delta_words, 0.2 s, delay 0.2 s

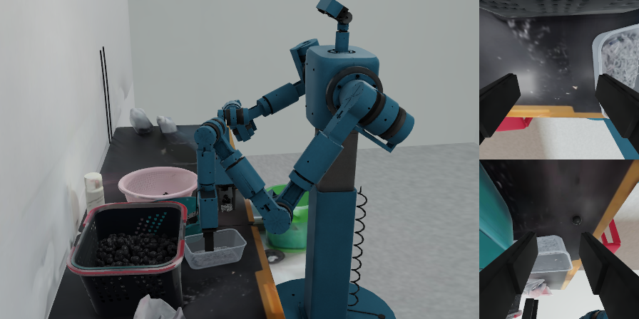R -42 765 1645, 7 88 -46, 99 0 14, 40. L -86 728 1350, 1 100 0, -12 1 99, 72. Camera 863, 0 34 94, 100 0 0

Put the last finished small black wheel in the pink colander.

R right 36 down 54 near 27 tipaway 2 ccw 2 tipleft 1 open 1 L tipaway 0
